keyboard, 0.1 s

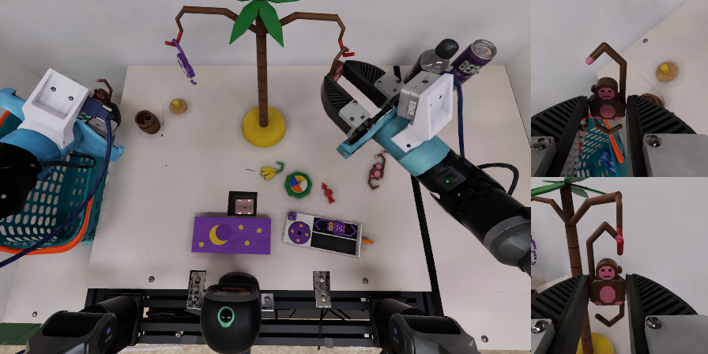R 112 322 255, -65 0 76, 76 0 65, 30. L -310 383 250, 0 57 82, 78 51 -36, 30. Camera 583, -1 96 28, 100 1 0

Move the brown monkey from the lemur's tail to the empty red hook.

R> d2 f1 w2 x5 L> x4
